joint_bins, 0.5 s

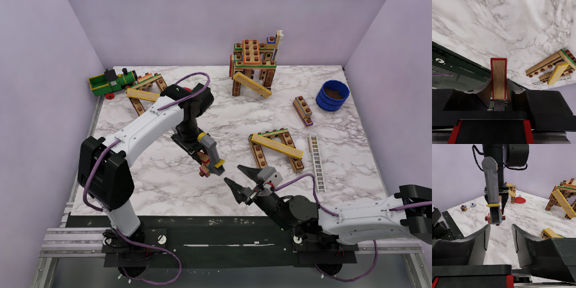R joints 82 64 13 60 37 -5, 152 -10 194, 72 69 10, 69 -72 -2, 53. L joints -35 101 89 -79 6 -79, 232 88 143, -7 -8 -99, 70 -71 1, 31. Camera -107 49 848, 48 -1 -88, -1 -100 0

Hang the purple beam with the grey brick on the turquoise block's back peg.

84 127 156 66 104 121 157 128 128 128 128 128 128 0
